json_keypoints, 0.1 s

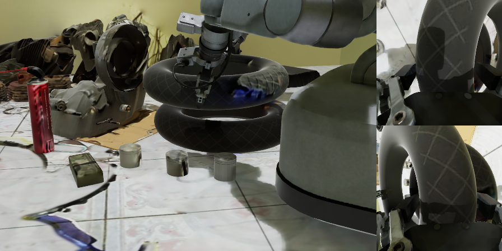R 414 -299 170, 6 66 -75, 21 -74 -63, 92. L 321 8 165, 39 -40 -83, 25 -82 51, 94. Camera -277 1074 475, 49 -82 -31, -86 -51 0
{"right": {"points": [406.9, -377.5, 260.0, 401.8, -256.9, 205.3, 425.9, -340.6, 134.1]}, "left": {"points": [274.4, 55.7, 264.9, 335.6, -39.0, 194.6, 306.7, 54.7, 136.0]}}

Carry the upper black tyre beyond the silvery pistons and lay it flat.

{"right": {"points": [411.4, -357.2, 273.2, 409.0, -243.9, 213.5, 429.2, -309.9, 155.4]}, "left": {"points": [280.7, 71.2, 280.5, 340.6, -14.6, 206.3, 318.5, 58.9, 158.6]}}
